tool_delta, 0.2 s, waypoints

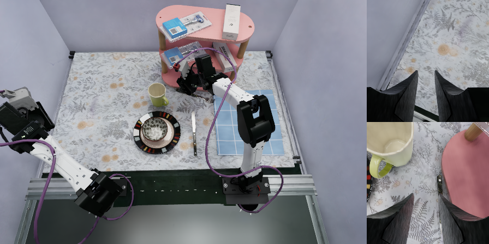R 10 852 626, -72 58 38, 39 -11 91, 35. L -492 731 375, -35 59 73, 89 -2 45, 24. Camera 970, 2 89 46, 100 -2 0

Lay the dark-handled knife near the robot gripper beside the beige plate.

R451527502490505504501 L504496501502501502501
